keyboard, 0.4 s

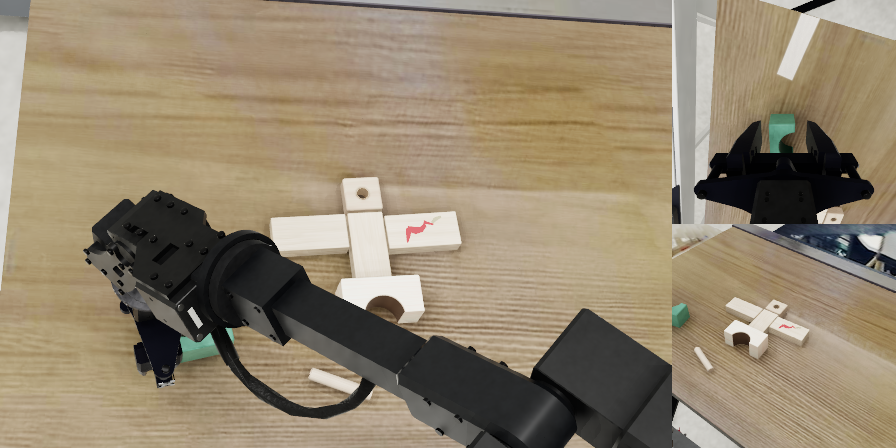R -23 686 222, 0 100 0, -27 0 96, 44. Camera 738, 14 90 40, 99 -15 0

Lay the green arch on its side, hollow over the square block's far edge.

-
